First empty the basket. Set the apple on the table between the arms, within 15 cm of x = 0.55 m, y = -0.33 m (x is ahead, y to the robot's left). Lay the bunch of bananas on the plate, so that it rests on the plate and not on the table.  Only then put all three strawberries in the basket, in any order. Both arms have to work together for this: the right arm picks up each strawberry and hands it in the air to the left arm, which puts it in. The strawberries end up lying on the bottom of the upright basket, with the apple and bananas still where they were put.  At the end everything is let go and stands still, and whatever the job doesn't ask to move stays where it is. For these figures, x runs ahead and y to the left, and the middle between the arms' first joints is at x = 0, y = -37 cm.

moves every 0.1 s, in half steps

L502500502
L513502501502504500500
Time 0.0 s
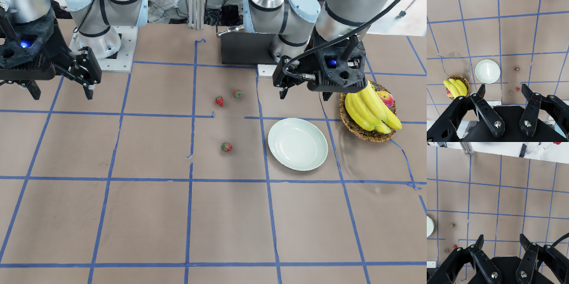C560 R439608334495600495401494490088 L556614345504600504400504503087

L526504504504508501500
L545508508507514503500
L562510513509520504500
L580514517512526506500
L594514524514532509500
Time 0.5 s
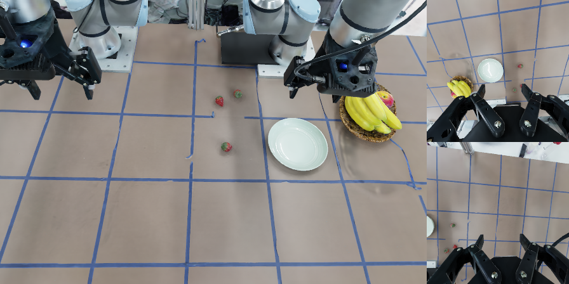C560 R439608334495600495401494490088 L562616346503600507401502510087

L607516529517536511500
L617518535518540514500
L622520542518542516500
L626520550517544521500
L625520556517546523500
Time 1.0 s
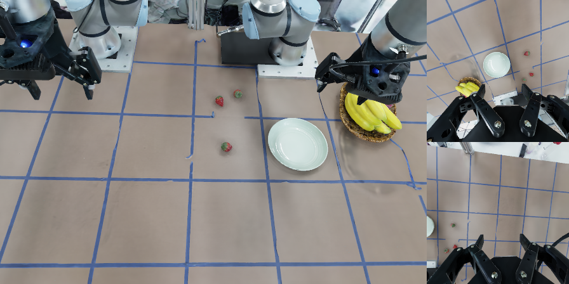C560 R439608334495600495401494490088 L581619351498599517405493531087

L625518562516546527500
L622516567515548529500
L616516570511546530500
L608514572509546533500
L600512572506544534500
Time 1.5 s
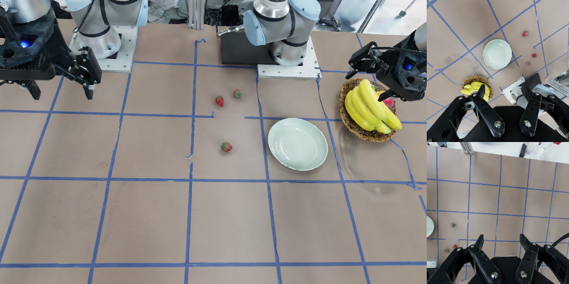C560 R439608334495600495401494490088 L599622361489596526418476552087

L592512570504540534500
L580510566501538533500
L569508562501534531500
L560506556498530527500
L548504549497524523500
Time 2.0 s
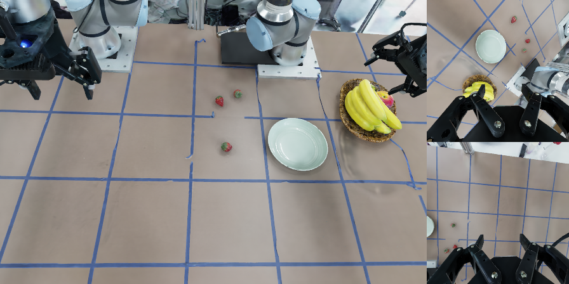C560 R439608334495600495401494490088 L611623371478593530434463566087

L538502541498518519500
L527502529497514515500
L517500519498508509500
L508500510499504506500
L505500505
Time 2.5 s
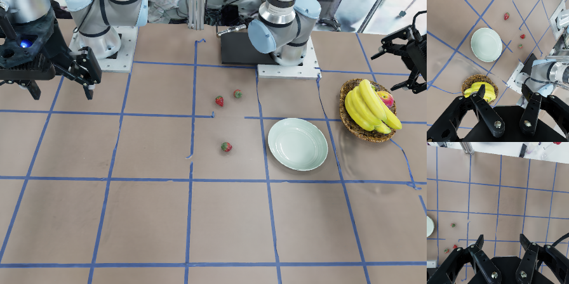C560 R439608334495600495401494490088 L615624375474592531442460571087

L503500503
hold
L504502501
L512508499498504502500
L524518499497508507500
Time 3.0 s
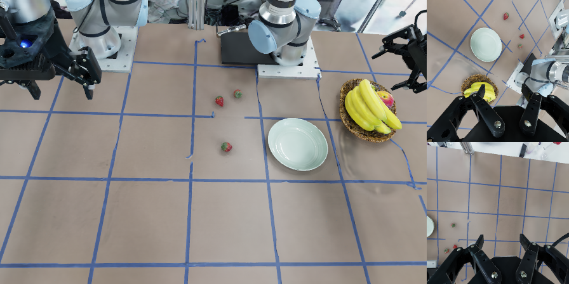C560 R439608334495600495401494490088 L615624375473591531443459571087

L540532497496512511500
L559546499496516517500
L576560499495520522500
L591572504492524526500
L605584509489528531500
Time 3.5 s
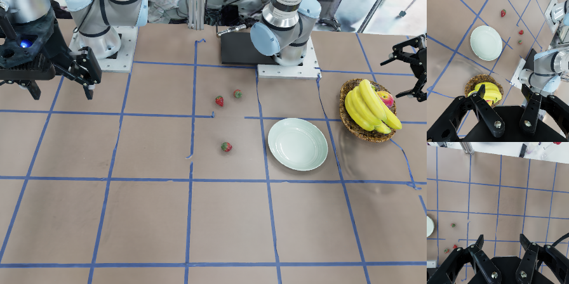C560 R439608334495600495401494490088 L623630375468590531452456576087

L615594517485530534500
L623604526480532539500
L627612535476534540500
L629616545473534543500
L629620555469534544500
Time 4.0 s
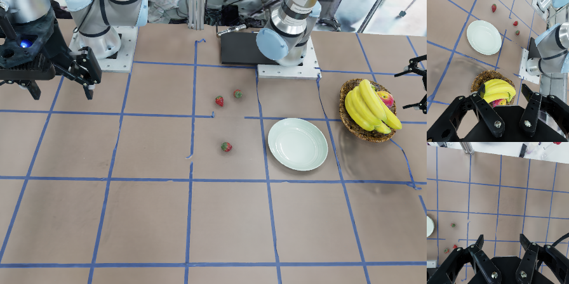C560 R439608334495600495401494490088 L643646379455584529476457587087

L625622564466532542500
L618624570464532541500
L611622575462530539500
L602618580459528538500
L592612580458524534500
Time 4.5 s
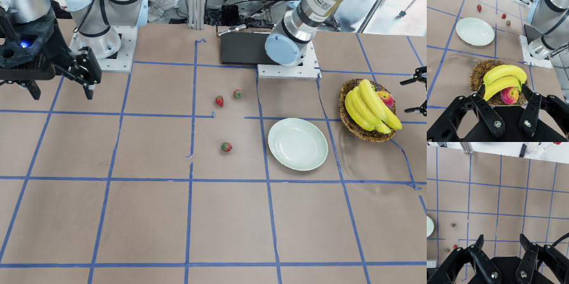C560 R439608334495600495401494490088 L661664390441578522499472596087

L579604579458522532500
L568596575461520527500
L557586569464516524500
L544572560468514520500
L534558550475510516500
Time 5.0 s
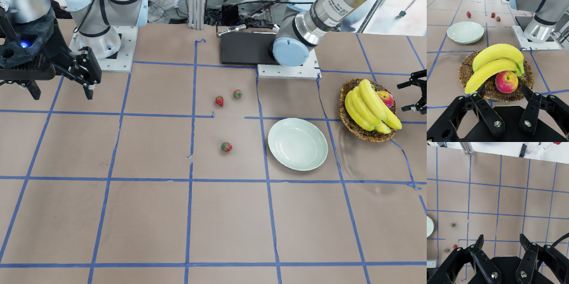C560 R439608334495600495401494490088 L670677400433573514511491599087

L524542536480508511500
L515528523487504507500
L509516512493502504500
L503510505
L500504502
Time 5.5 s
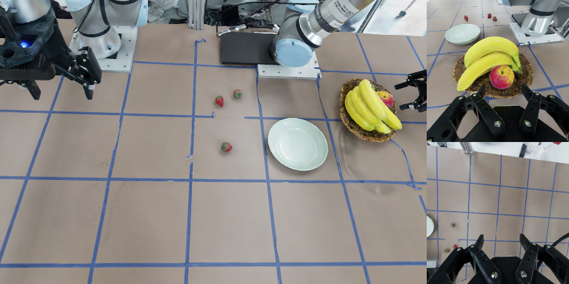C560 R439608334495600495401494490088 L673682404430570510514500599087

hold
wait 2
L492508502500502502500
L486514501
L480520502501504504500
L476522503501504504500
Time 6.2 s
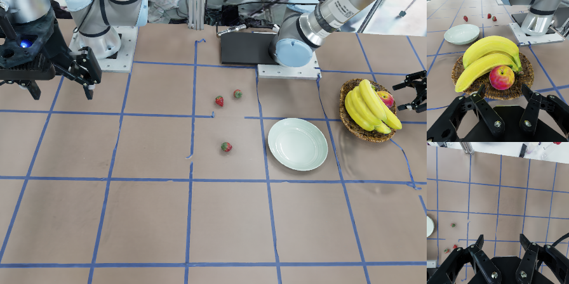C560 R439608334495600495401494490088 L672683405429570510514500599087

L476522503501504504500
L476520503501504504500
L480516502
L482514502501504504500
L484514502
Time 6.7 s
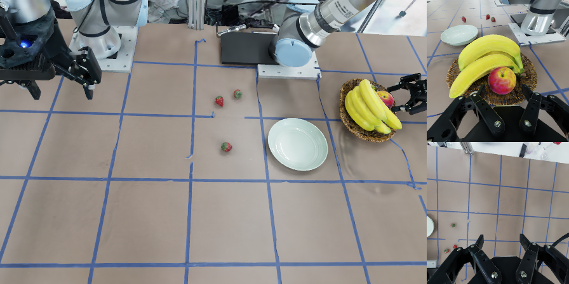C560 R439608334495600495401494490088 L669686405428568511516500599087

L484514502
L486512501501504504500
L486512501
L488510501
L488508503
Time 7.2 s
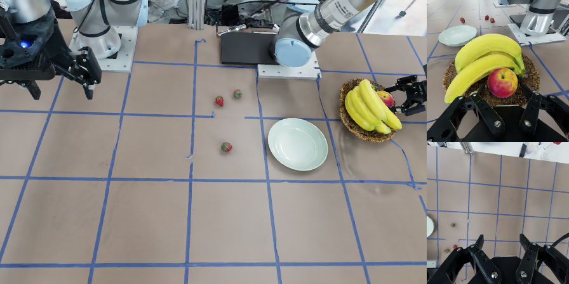C560 R439608334495600495401494490088 L667689405427567513517500599087

L490508502
L490508502
L492506502502502502500
L492506500
L492506500
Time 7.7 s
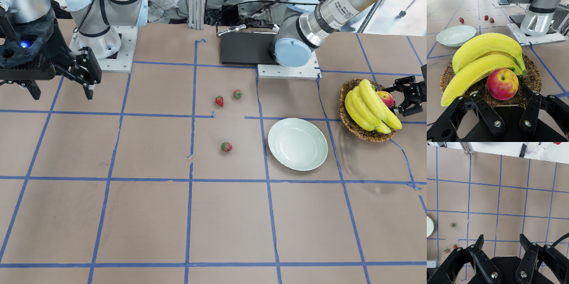C560 R439608334495600495401494490088 L666690406427567513518500598087

L492506500
L492506502
L494506501500502502500
L494504501
L494504501
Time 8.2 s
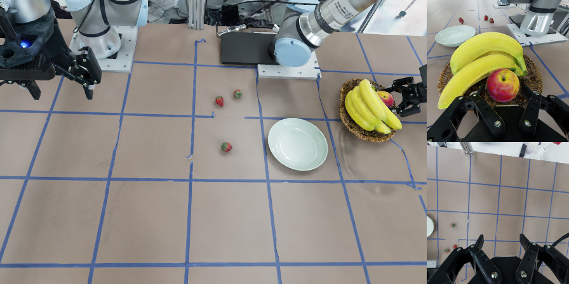C560 R439608334495600495401494490088 L665690406426566514518500598087

L494504499
L492504500
L494504499
L496504501
hold
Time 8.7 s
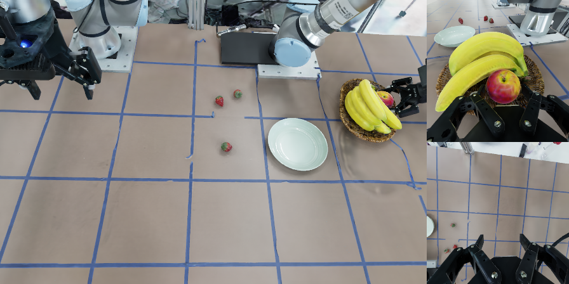C560 R439608334495600495401494490088 L664691406426566514518500598087

hold
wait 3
L500498500500502500460
L500498498500502500460
L500498498500502500460
hold
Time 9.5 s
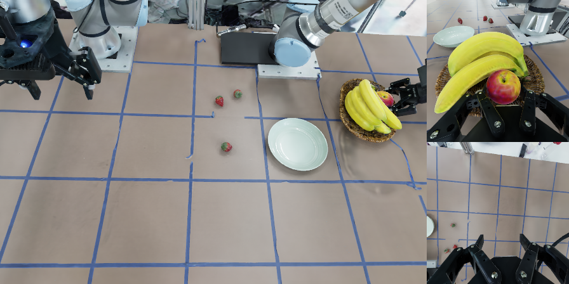C560 R439608334495600495401494490088 L664691406426566515519500598072

L502498500500500500460
L502500500500500500460
L510492498500500500460
L518484498500500500460
L526476496
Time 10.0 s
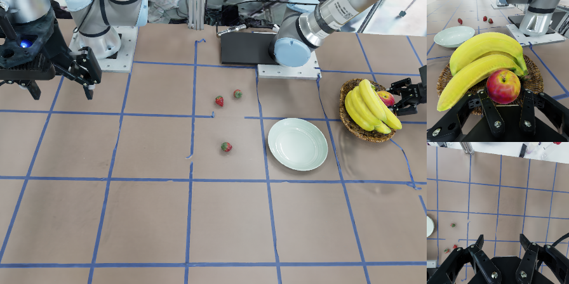C560 R439608334495600495401494490088 L665690405426566515520500598067

L528474496
L528470496
L526466496
L524462497
L520462498
